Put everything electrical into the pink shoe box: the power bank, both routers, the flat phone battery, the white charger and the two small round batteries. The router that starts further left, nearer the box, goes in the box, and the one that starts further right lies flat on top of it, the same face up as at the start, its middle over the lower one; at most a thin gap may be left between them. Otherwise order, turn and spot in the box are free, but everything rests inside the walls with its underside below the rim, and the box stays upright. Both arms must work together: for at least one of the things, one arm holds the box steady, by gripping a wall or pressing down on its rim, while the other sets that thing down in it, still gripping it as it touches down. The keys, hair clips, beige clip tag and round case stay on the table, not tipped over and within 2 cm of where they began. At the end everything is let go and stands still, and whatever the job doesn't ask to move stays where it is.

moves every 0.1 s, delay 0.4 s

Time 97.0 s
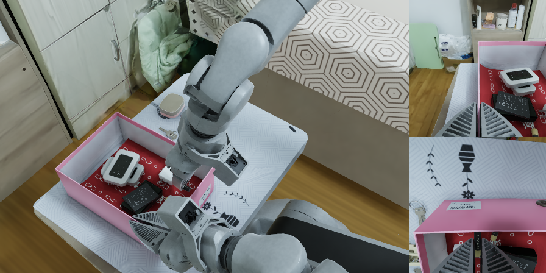C551 R489681361478597514444499417008e567556393 L466673337428553546554501584004e575636231

R500510502
R498508502
R497507502
R497508502
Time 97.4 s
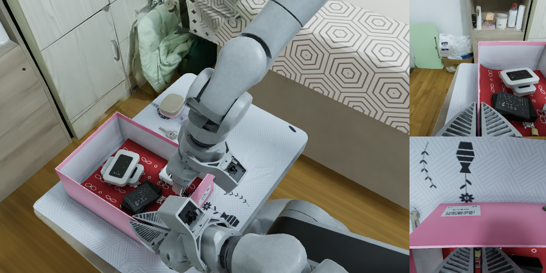C551 R488686361478597514445500417008e566560392 L466673337428553546554501584004e575636231

R497508503e502512504
R497505502e503510504
R499504502
R498502503
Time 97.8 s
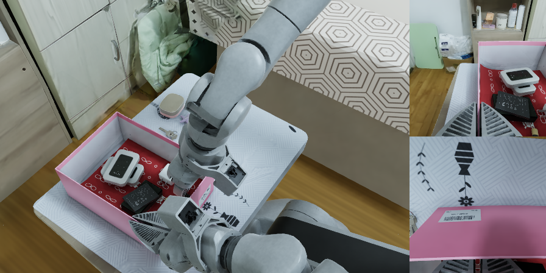C551 R489688361479597514444499417008e567564393 L466673337428553546554501584004e575636231

R498501503
R498501502
R498501501
R499501501
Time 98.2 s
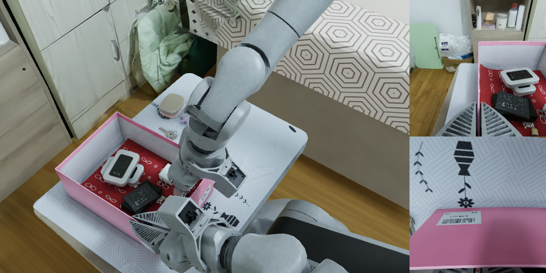C551 R489690361478597514444499417008e567566393 L466673337428553546554501584004e575636231

hold
R499500500500499501516 L500500500500500500532
R499500500500499500516 L500500500500500500532
R500500500500500500514 L500500500500500500522
hold
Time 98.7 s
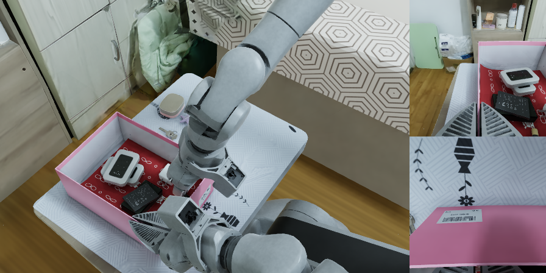C551 R488690362478596514444499417008e567567394 L466673337428553546554501584004e575636231

hold
hold
hold
R500489501 L504492497
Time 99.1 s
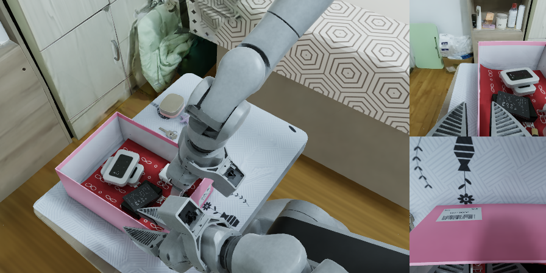C551 R488690362477596514444499417023e567566394 L466673337428553546554501584034e575636231

R500479500 L509484494
R499461500 L513478491
R500449501 L516476489
R501450502 L514478491
R502458502 L511483493
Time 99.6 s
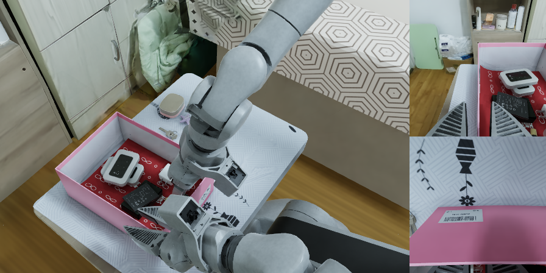C551 R488688362478596514444499417023e567564394 L467670336428553546555501584034e576636230

R504467501 L509487494
R504472501 L508489494
R502483500 L504494496
R502486500 L503496497e495498495
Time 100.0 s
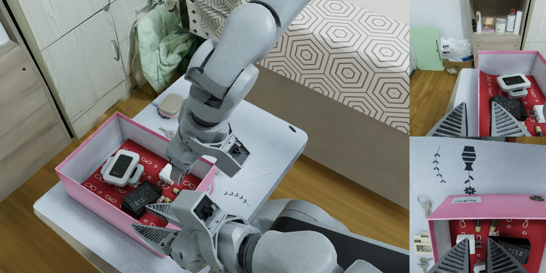C551 R489671362477596514444499417023e569554397 L472661333428553546555501584034e580635229

R504486499 L504495498e494498494
R504486499 L503494497
R504488499 L503496497
R503490499 L502497498
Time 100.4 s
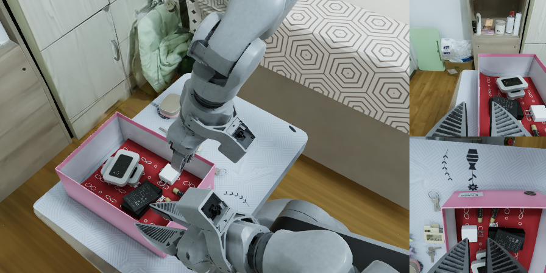C551 R490662362477596515444499417023e571547398 L474657331429553546555501584034e581635229

R503491499 L502498498
R503492498 L502497498e492497494
R502492498 L502497499e491497492
R502492498 L500497498
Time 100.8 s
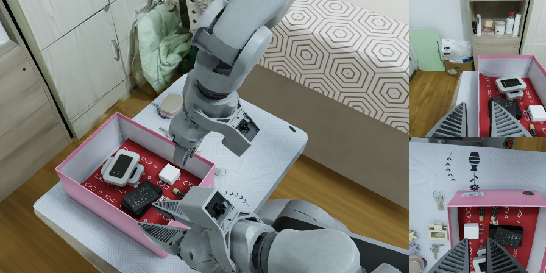C551 R491658363477596515444499417023e572544399 L475655331428553546555501584034e580634227

R503493498 L501497498
R502496498 L501498499
R501498498 Le495499498
R501498498 Le494499498
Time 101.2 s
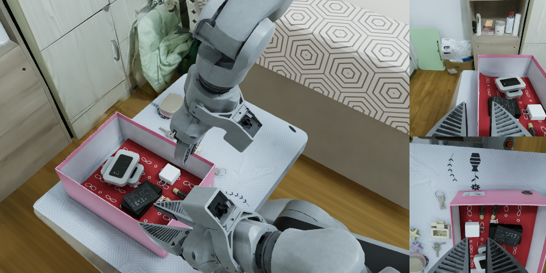C551 R492655363477596515444499417023e573543400 L476654330429553546554501584034e579633226

R501498498
R501498498
hold
hold
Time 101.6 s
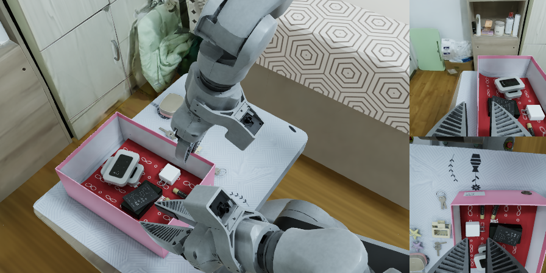C551 R492654363477596515444499417023e574542400 L477653330429553546555501584034e578633225

hold
hold
hold
hold
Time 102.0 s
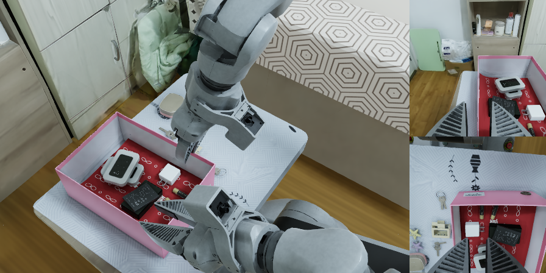C551 R492654362477596515444499417023e574542400 L477653330429553546555501584034e578632225

hold
hold
hold
hold
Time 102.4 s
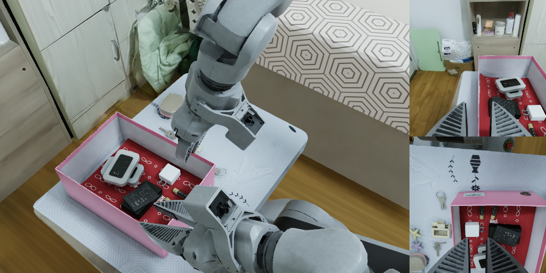C551 R492654362477596514444499417023e574542400 L476653330428553546554501584034e578632225

hold
hold
hold
hold
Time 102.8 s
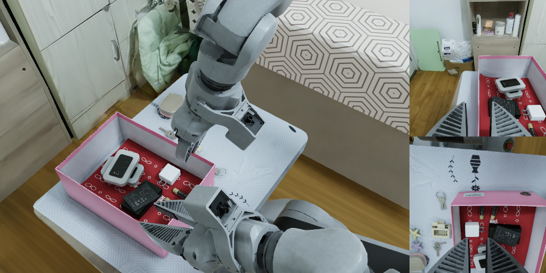C551 R492654362477596514444499417023e574542400 L476653330428553546555501584034e578632225

done
